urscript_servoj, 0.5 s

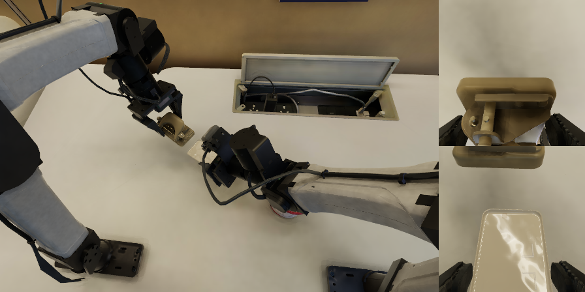R joints 53 106 45 27 -7 -3, 259 72 56, 39 73 -56, 87 -49 -3, 54. L joints -13 112 93 -79 19 -69, 316 180 115, -20 -28 -94, 83 -55 -2, 51. Camera 50 2 566, 42 9 -90, 10 -99 -5
servoj([0.9288, 1.8557, 0.7816, 0.4765, -0.1200, -0.0511]) # right
rq_move(86) # right
servoj([-0.2346, 1.9565, 1.6223, -1.3711, 0.3257, -1.2067]) # left
rq_move(94) # left

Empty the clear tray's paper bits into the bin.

servoj([0.9567, 1.9180, 0.8517, 0.5231, -0.0582, -0.0318]) # right
rq_move(212) # right
rq_move(223) # left
